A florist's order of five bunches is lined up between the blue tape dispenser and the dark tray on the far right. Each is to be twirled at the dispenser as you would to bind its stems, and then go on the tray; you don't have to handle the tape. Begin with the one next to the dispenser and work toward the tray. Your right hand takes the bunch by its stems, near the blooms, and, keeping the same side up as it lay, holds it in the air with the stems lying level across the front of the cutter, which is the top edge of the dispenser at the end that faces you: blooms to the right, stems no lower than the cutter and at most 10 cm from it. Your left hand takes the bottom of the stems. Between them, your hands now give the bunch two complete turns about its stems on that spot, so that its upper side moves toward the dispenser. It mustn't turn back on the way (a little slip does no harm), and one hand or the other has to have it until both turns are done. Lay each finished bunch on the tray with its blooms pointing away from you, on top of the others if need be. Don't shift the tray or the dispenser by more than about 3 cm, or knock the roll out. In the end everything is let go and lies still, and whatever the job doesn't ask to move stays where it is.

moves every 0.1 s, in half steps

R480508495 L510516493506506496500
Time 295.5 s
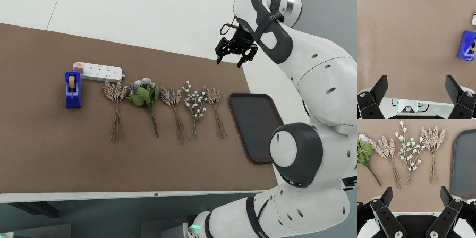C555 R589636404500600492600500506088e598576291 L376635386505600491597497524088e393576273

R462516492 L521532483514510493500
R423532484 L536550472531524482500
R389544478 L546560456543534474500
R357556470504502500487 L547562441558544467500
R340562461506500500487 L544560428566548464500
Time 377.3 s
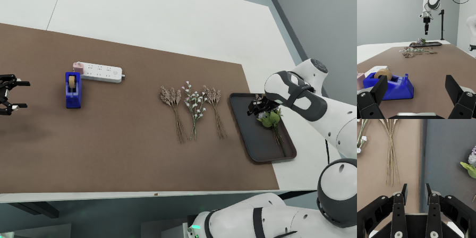C555 R635676382493600507598505521037e616573266 L417680366598500520520507402088e378584288

R329504517494504492500
R331504515492504492500
R331504515492504492500
R331506515490504491500
R331508517490506491500
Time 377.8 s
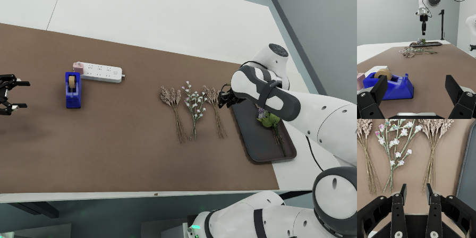C555 R599675384497600505597502522040e611573268 L417680366598500520520507402088e378584288

R331514521488506491500
R328516529488506493500
R328538535490506495500
R330560537490506495500
R368602535492506496500
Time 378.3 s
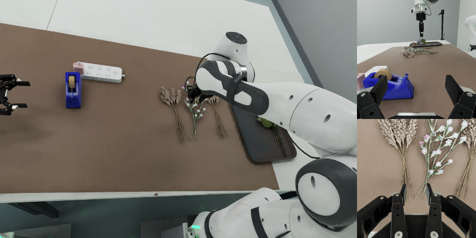C555 R567677385499600502597501523040e603573276 L417680366598500520520507402088e378584288

R404636535494508498500
R450638531494508498500
R480626527496508498500
R493586520496508498500
R495550514498506500500
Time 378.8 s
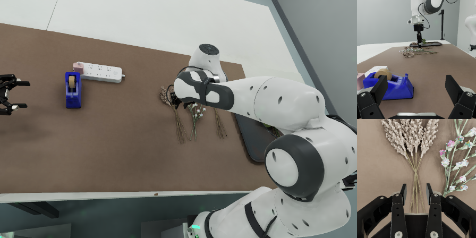C555 R558696388501600500598499522040e593575288 L417680366598500520520507402088e378584288

R495526510498506502500
R495516510498506502500
R495516510498506502500
R495516510498506502500
R497516510
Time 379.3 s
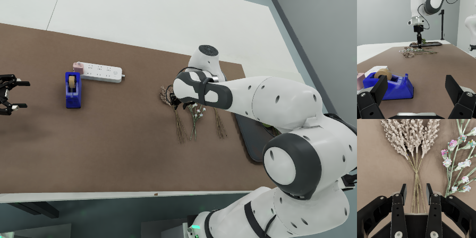C555 R558697388500600500598500521040e592575288 L417680366598500520520507402088e378584288

R499514510
R501512510
R501506510
R502502508
R502498504
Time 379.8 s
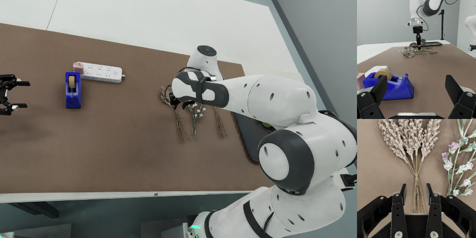C555 R557699389501600499598500519040e591576291 L417680366598500520520507402088e378584288

hold
R500496496
R500498496
R500498496
R500498496
R500498496
R500498496
R500498496
R500498496
R500514496
R500532494
R500552494
R500570498
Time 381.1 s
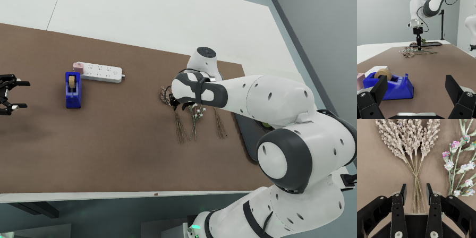C555 R558701389500600499598500519040e590576291 L417680366598500520520507402088e378584288

R500570502
R500564504
R498546504
R496534504502494502500
R496520504502494502500
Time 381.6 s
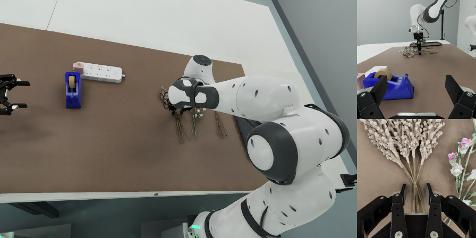C555 R558710389501600498599499517040e587579296 L417680366598500520520507402088e378584288

R496512502502492502500
R496510502502492502500
R496510502502492502500
R496510502502494502500
R496510502502494502500
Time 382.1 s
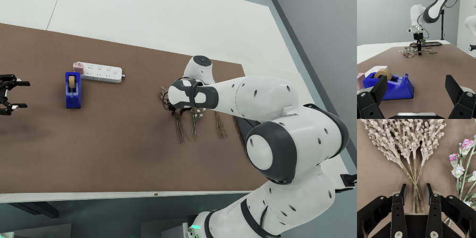C555 R558711389500600499598500518040e587579296 L417680366598500520520507402088e378584288

R498508502
R498508500
R500504500
hold
hold
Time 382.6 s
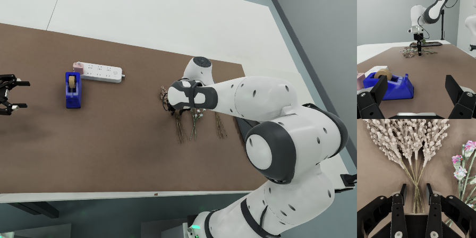C555 R557711389500600499598500520040e586579296 L417680366598500520520507402088e378584288

R500500500500500500460
R500500500500500500460
R500500500500500500461
R502496496500500500475
R502496496500500498480
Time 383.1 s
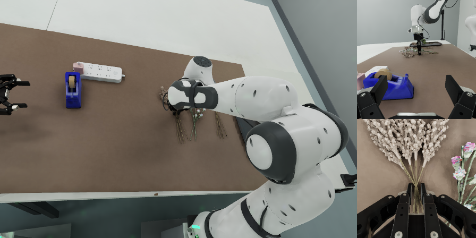C555 R557711389500600500598500520020e587579295 L417680366598500520520507402088e378584288

R502496496500502498480
R502480496500502498480
R502462496
R502426496
R504392496
R492348492
R485320489500506498490
R443332479500528498490
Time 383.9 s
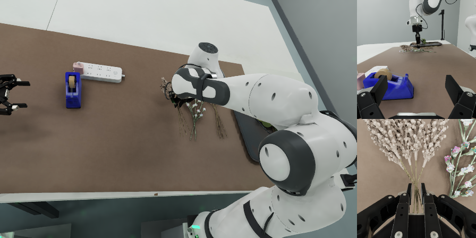C555 R555696390498600499598502521020e591576290 L417680366598500520520507402088e378584288

R403358473500546496490
R372410467500568494490
R360454468500582494490
R365484475500590494490
R375496483500594494490
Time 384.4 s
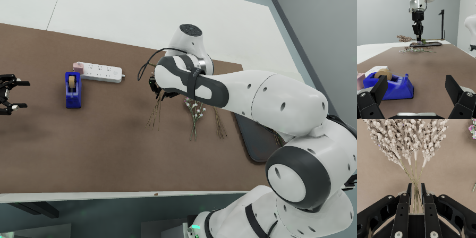C555 R531679384494600501598506481020e591575285 L417680366598500520520507402088e378584288

R382500492500596494490
R382498498502596496490
R380496499502596496490
R376494501504596496490
R366494499504596496490
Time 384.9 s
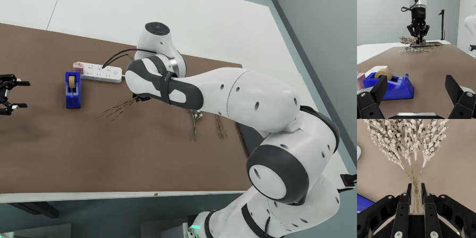C555 R504680379495600503565506425020e580578289 L417680366598500520520507402088e378584288

R356494498504596496490
R346494494504588496490
R338494491504580494490
R344494491504558492490
R352492492504538492490e406566537
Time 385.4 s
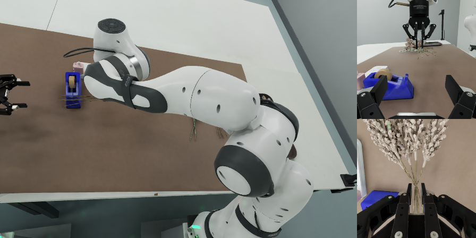C555 R474681374494600505523506403020e566585293 L417680366598500520520507402088e378584288

R382490500505522490490e422562534
R412488505505514490490
R453486515505510490490
R483484521507510490490
R503484520507508490490
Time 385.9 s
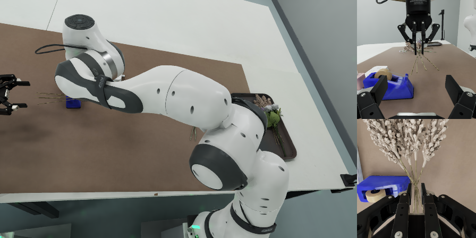C555 R458682372494600504519505402020e556593298 L417680366598500520520507402088e378584288

R509482517507508490490
R513482515507508490490
R511482513507508490490
R507486510504506492490
R504492506504504496490
